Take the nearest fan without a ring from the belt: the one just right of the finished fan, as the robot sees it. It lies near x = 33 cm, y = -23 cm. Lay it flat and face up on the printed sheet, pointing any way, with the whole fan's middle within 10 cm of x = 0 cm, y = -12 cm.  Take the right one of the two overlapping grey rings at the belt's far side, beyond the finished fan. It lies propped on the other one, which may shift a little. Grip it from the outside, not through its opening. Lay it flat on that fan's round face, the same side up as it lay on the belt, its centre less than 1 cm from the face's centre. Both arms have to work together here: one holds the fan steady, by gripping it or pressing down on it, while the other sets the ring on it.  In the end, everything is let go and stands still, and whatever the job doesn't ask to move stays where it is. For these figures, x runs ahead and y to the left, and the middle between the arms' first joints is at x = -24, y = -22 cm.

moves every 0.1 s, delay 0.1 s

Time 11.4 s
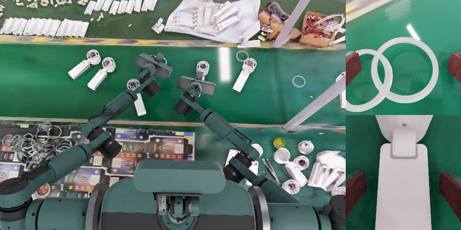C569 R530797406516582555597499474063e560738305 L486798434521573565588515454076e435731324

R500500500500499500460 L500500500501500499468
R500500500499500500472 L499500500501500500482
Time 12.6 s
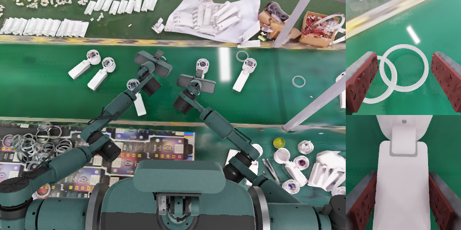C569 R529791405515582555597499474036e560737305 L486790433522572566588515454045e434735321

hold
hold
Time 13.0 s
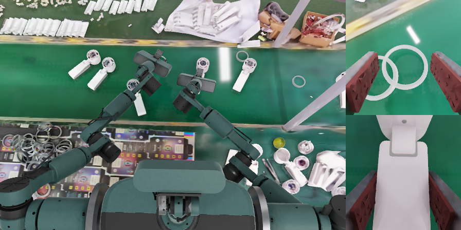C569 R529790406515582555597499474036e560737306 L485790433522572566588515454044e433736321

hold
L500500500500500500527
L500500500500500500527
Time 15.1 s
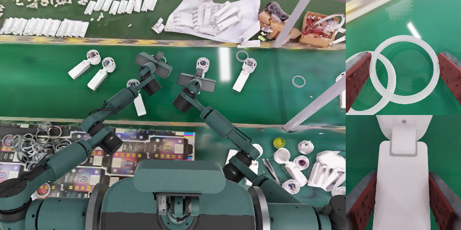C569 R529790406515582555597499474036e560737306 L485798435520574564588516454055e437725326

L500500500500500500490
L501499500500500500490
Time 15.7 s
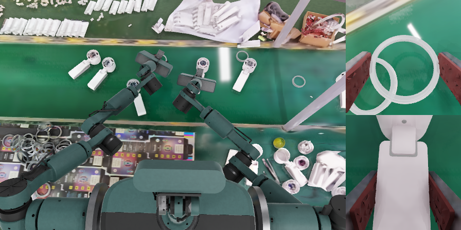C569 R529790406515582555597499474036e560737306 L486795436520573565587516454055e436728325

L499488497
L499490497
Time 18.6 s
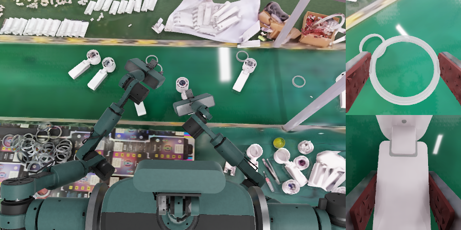C569 R514790380482582554595500533036e569756286 L482778412533574559580512441055e426752308

R496501488500492499490 L499501487
R494500488500492500490 L499501486499502499490
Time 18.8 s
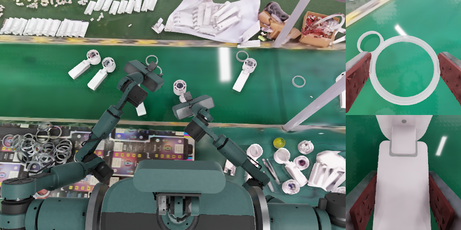C569 R513790378479582553592499538036e573757287 L481778409534574558579512440055e425753307

R493501487500492500490 L498501486499503499490
R494500488500492500490e521502510 L498500487500503499490
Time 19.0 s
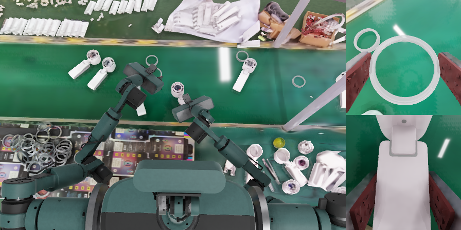C569 R512790375476582551590499544036e574758286 L481778406535574558578511438055e424755305

R494500488500492500490e525500515 L498501487
R496500489501492500490 L499502486499502499490
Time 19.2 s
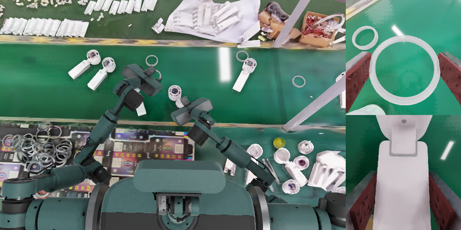C569 R510790372472582549587499550036e578758288 L480778404537573557577510437055e423756303

R494500487500492500490 L499501485499503499490
R494501488500492500490e516498510 L498500487500503500490
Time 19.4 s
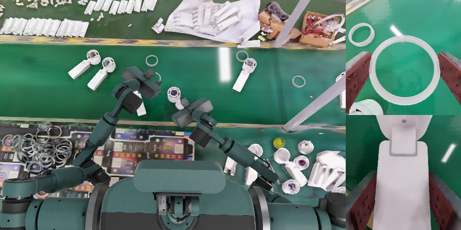C569 R509790370470582548584499554036e582759289 L480778401538574556576510436055e422758302

R494500488500492500490e520497515 L498501487500503500490
R495500489500492500490 L498501486499503499490
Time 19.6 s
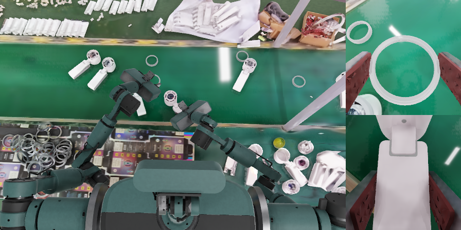C569 R507790367466582546580499560036e584758290 L480778398540573555574510434055e421759300

R494500488500492500490 L498501486
R494500488500492500490e515495512 L499501487500502499490
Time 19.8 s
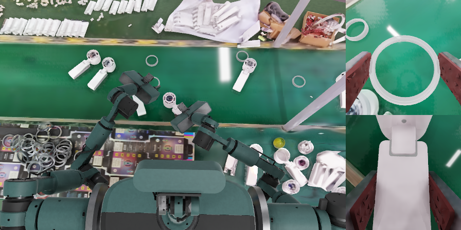C569 R506790365464582544577499564036e587758292 L479778395541573554573509432055e420760298

R494500488500492500490e519493517 L499501487500503499490
R496500489500492500490 L498501486499503500490
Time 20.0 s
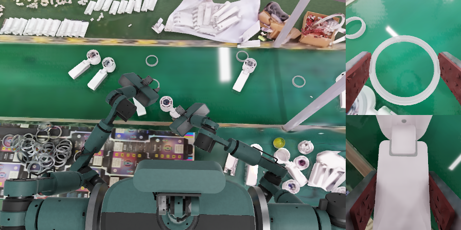C569 R504790362461582541572499569036e590757294 L479778393543573553572508431055e419761297

R494500488500492500490 L498500486499503500490
R493500488500492500490e513492514 L499500487
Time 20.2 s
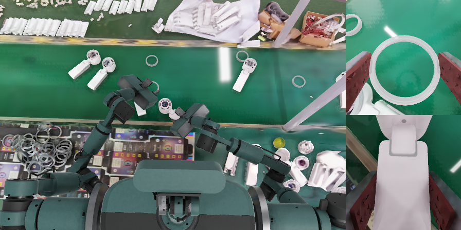C569 R503790360459582539568500573036e592756296 L478778390544573552570508429055e418762295

R494500488500492500490e516489518 L499501487500502499490
R496499489501492500490 L499501486500503499490
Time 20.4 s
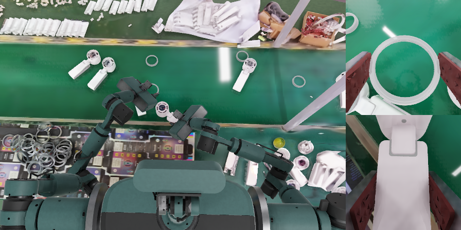C569 R501790357456582536563499577036e595755298 L478778387545573551569507428055e417763294

R494500488500492500490 L498501486499503499490
R494501488500493500490e510489515 L498501487499503499490
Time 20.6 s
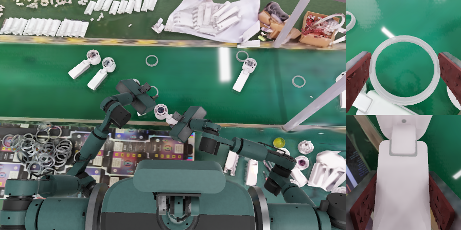C569 R500790354454582534559499581036e597753301 L478778384546573550568507427055e415764292

R494500488500492500490e513485520 L498500487500503499490
R495499489500491500490 L499500486500503499490
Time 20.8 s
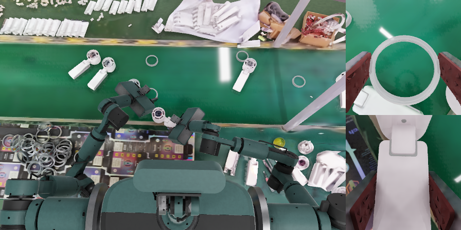C569 R498790351452582531554499584036e599752303 L477778382548573549566506425055e414765291

R494499488500491500490 L499501485499504499490
R494500488500491500490e508486516 L498501487499504499490
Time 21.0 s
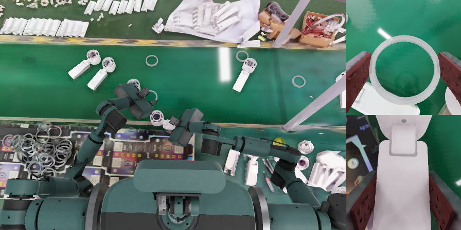C569 R497790349451582528548500587036e600749306 L477778379550573547564505424055e413766289

R494501488500493500490e509483518 L498501487
R495501489500494500490 L499501486500502500490
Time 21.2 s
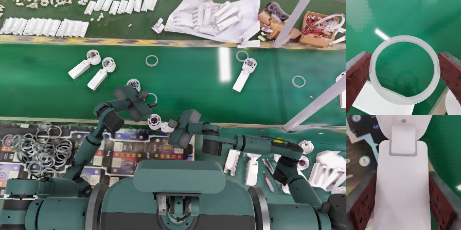C569 R496790346449582525542499591036e602747308 L477778376552572546562505422055e411766288

R494501488500494500490 L499501486499503500490
R493501488500495500490e502487512 L498500486499503499490
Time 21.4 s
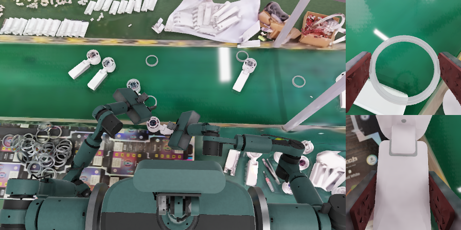C569 R494790344448582522539500592036e602745311 L476778373552573545561504421055e410767286

R493501487500495500490e503484515 L498500486500503499490
R494501488501494500490 L498501486500503499490
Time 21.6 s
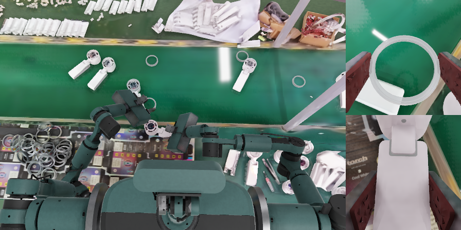C569 R493790341447582520535499594036e603743313 L476778370554572543559504420055e409768285

R495501489500495500490 L499501487
R494501489500495500490e499491508 L499501487499502500490
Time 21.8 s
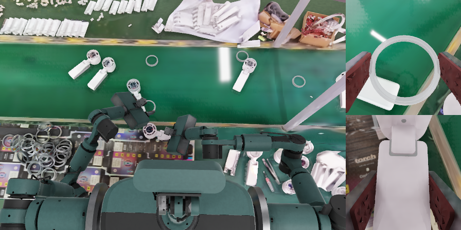C569 R492791338447583518531499595036e603741314 L475778367555572542558503418055e408768283

R494502488500496500490e499489509 L499501486
R494503488500496500490 L498501487500501500490
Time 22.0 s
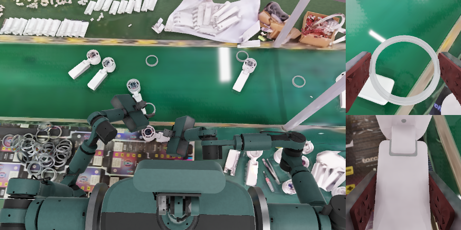C569 R490791336446582517528499596036e602739315 L475778365556572541557503418055e407769281

R493503488500496500490 L498501486500502499490
R494502488500496500490 L498501486
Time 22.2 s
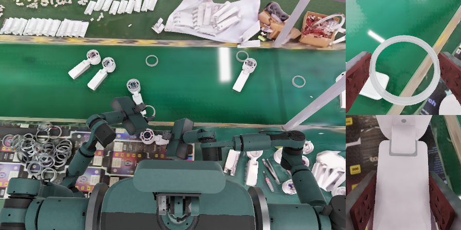C569 R489792334446583515525499597036e602739316 L475778362556572540556503417055e406769279

R494502488500496500490e497494505 L498501487
R495505491e498494505 L498501487500501500490
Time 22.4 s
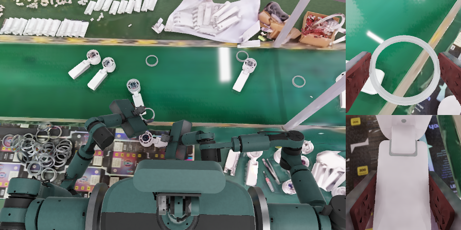C569 R488793331445583513522499597036e601738317 L474779359557572540555502416055e405770277

R497507494500499501490 L498500487500502500490
R498507497 L498501486
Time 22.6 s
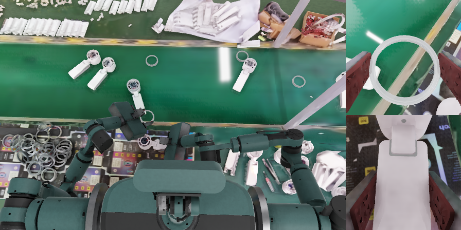C569 R487794329445582512520499598036e600737317 L474779356558572539554502416055e404770275

R499506499 L498501486499502499490
R500505500e500495504 L499501486
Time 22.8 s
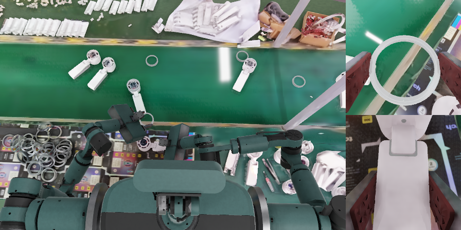C569 R486795329444582512520499598036e600738317 L474779353558572538553502415055e403771273

R500505500e500494505 L499500486500502500490
R500504501 L499501487
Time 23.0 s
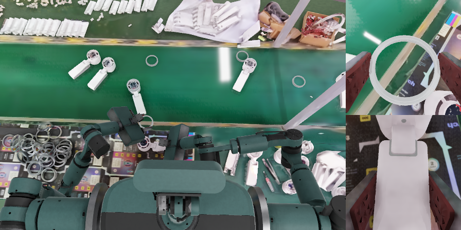C569 R486796329444582512520499598036e600737317 L473779350559571537552501414055e402771271

R500502500 L498501488500501500490
L498501487499501499490
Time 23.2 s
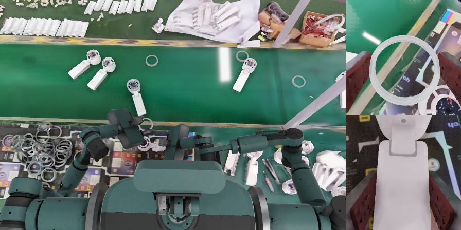C569 R486796329444582512520500598036e600737318 L473779348560571537551502414055e401771269

L498501487499502499490
L498501487
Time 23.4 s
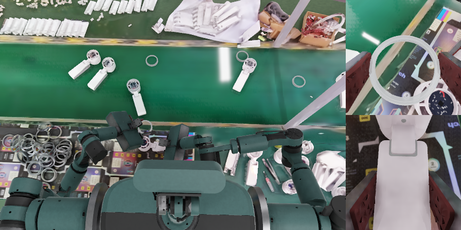C569 R486796329444582512520500598036e600737318 L472779345560571536550501414055e401772267

L499501488
Re499495503 L499501490500501500490
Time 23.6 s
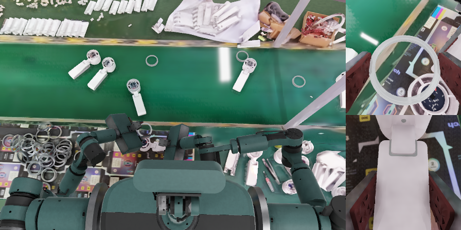C569 R486796329444582512520500598036e600737318 L472779343561571535549501413055e400772265

Re499495504 L499501491
L499500492500501500490
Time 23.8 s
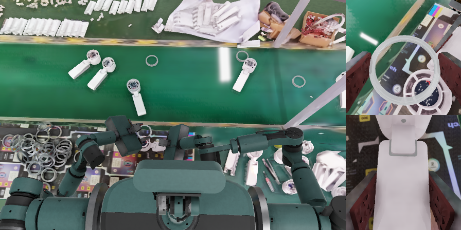C569 R486796329444582512520499598036e600736318 L472779341561571535549501413055e399772264

L499500493
L498500494500501500490
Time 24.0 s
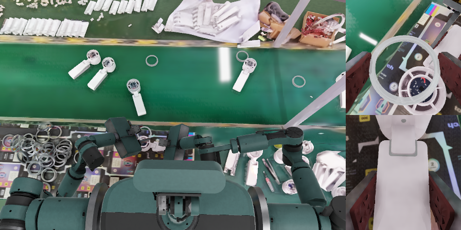C569 R486796329444582512520499598036e600736319 L472779339562571534548501412055e399772262

L499501494
L499501496
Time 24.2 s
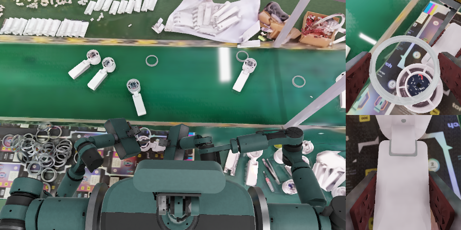C569 R486796329444582512520499598036e600736319 L471779338562571534548501412055e398772261

L500500496500501500490
L499500496
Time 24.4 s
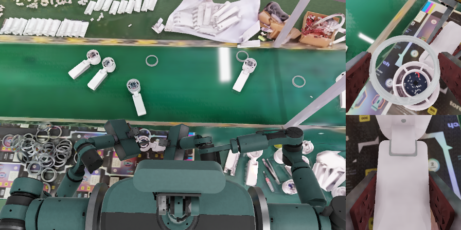C569 R486796329444582512520499598036e600736319 L471779337562571533547500412055e398772261

L499500496
L500500496
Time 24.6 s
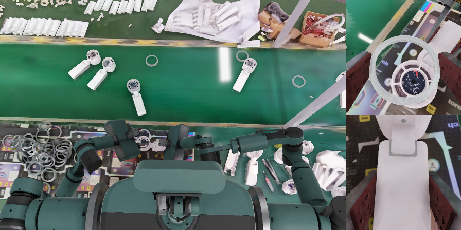C569 R486796329444582512520499598036e600736319 L471779336562571533547501412055e397772260

L500500496500501499490
L499501496
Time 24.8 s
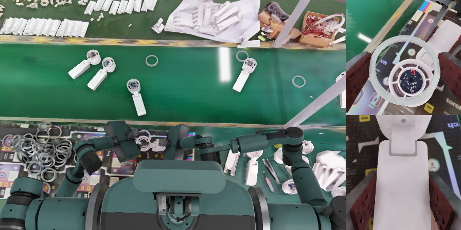C569 R486796329444582512520499598036e600736319 L471779335562571533546501411055e397772259

L499501497
L500500497
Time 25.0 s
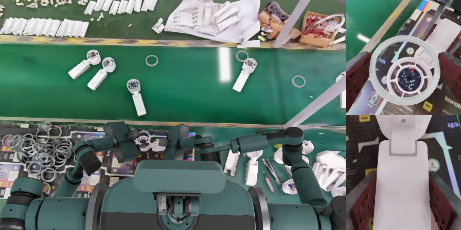C569 R486796329444582512520499598036e600736319 L471780335563571533546500411055e396772259

L500500496
L499500496
